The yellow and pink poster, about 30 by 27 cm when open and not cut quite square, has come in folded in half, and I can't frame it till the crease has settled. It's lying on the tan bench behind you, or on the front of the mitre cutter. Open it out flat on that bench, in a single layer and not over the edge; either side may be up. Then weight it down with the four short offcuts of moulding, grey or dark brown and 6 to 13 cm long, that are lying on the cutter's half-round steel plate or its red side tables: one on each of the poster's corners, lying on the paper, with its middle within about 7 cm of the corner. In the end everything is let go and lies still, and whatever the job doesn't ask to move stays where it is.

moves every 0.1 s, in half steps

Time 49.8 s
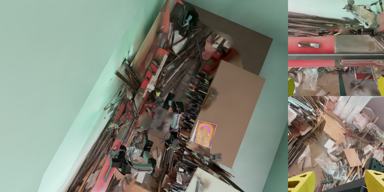C585 R558827143483544412412453494054 L438797145459590517541502591094

R247504620513564481500
R264508643511564480500
R289512663511564480500
R312516681508564479500
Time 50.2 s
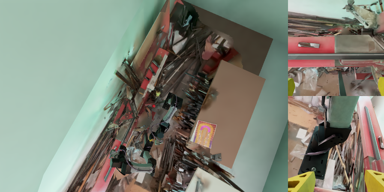C585 R516820165452544424414460531054 L438797145459590517541502591094

R337518691507562477500
R361520700505562478500
R387524704503560477500
R413528703501558478500
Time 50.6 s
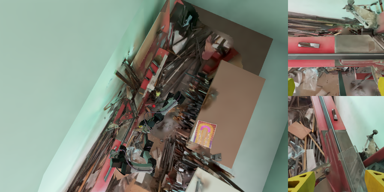C585 R489815198429545446430465562054 L438797145459590517541502591094

R436532697498554477500
R457532689496552478500
R476532678497550479500
R492534664495546480500
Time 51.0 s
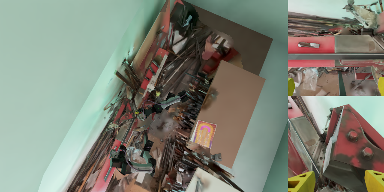C585 R479812231417546469453471583054 L438797145459590517541502591094

R503536650495542480500
R510540636493538481500
R517542620493534481500
R522542600493530481500
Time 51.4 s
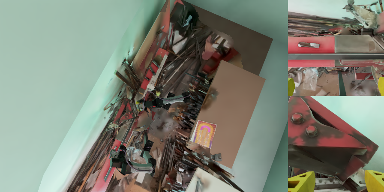C585 R479811254412547488474475593054 L438797145459590517541502591094

R524542581494524483500
R523542564495520485500
R520544548495514485500
R516542530497508484500
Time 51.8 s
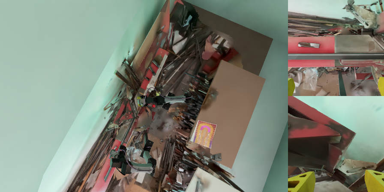C585 R482811265412547497485478596054 L438797145459590517541502591094

R511542515498504486500
R509540505498500486500
R507538501499500487500
R507536501499500487500
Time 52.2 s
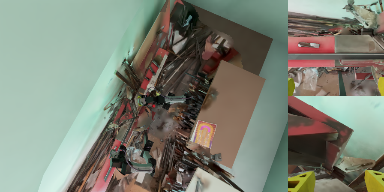C585 R482812266413548498486478597054 L438797145459590517541502591094

R505536502499498489500
R505536502499498489500
R505532502499498489500
R503524501500500491500
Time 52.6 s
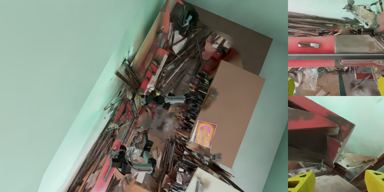C585 R483815266414551497485480597054 L438797145459590517541502591094

R500514500
R500510500
R500504500
hold
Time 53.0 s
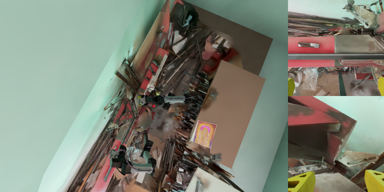C585 R483816266415553497484480597054 L438797145459590517541502591094

R497504508
R491512528498508501500
R485526559496520502500
R478538591495530503500
R477544623494540505500
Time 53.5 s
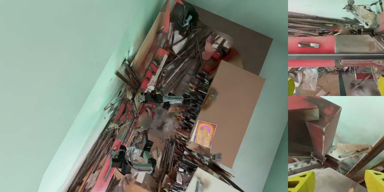C585 R482824277418557507495482598054 L438797145459590517541502591094

R483548651493548510500
R499552670492556512500
R518556683492560517500
R541556690493564519500
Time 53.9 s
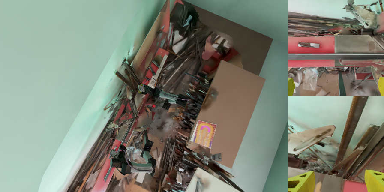C585 R486838306426560530527486595054 L438797145459590517541502591094

R564556688494564520500
R584550679497564523500
R601546663500562524500
R609540641502560523500
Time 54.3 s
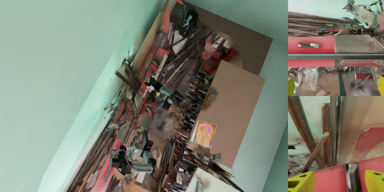C585 R505853334441561553562492578054 L438797145459590517541502591094

R612530620504554522500
R604520597507548521500
R591512575508540518500
R569504554509530516500
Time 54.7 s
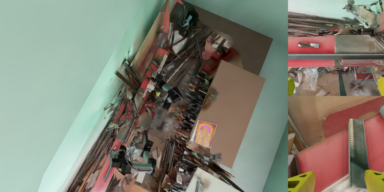C585 R525862348455560567581497558054 L438797145459590517541502591094

R541494536508518514500
R513484525509508511500
R496482515509502509500
R493484510508500507500
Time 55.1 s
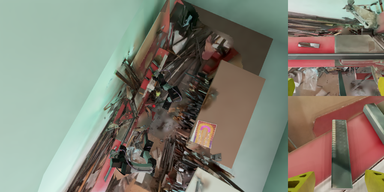C585 R529861351457557570585498553054 L438797145459590517541502591094

R494488507505500506500
R496492506504500505500
R496492506
R498494505
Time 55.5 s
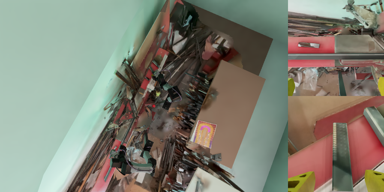C585 R529861352456555571585498553054 L438797145459590517541502591094

R499496503
hold
hold
hold
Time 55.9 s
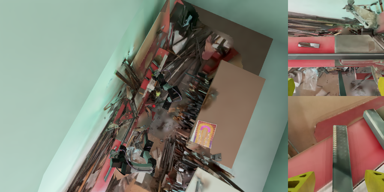C585 R529860352456554572585499553054 L438797145459590517541502591094

hold
R492514517
R487524530
R485524533
R484508536505502502500
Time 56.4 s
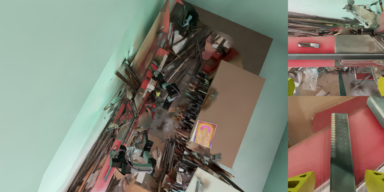C585 R528867353457558569585499553054 L438797145459590517541502591094

R484496536511500504500
R484498532509500505500
R487502528508500503500
R488498526508500503500
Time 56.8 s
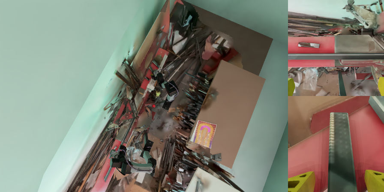C585 R527870355457558569585499553054 L438797145459590517541502591094

R488494523508500503500
R489494520508500503500
R491496519508500503500
R490498518508500503500
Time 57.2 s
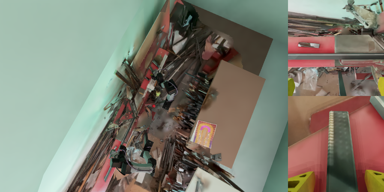C585 R527872356457557570585499553054 L438797145459590517541502591094

R492494517505500502500
R493492514
R494492511
R494492511
R494492511
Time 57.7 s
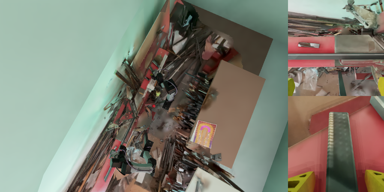C585 R526872357456556571585499553054 L438797145459590517541502591094

R494492511
R495494509
R498498505
hold
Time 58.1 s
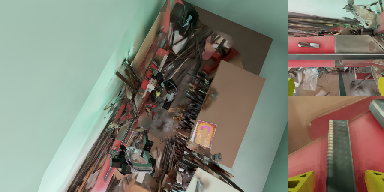C585 R525871359456554572585499553054 L438797145459590517541502591094

hold
R501504497
R501506497
R501504497
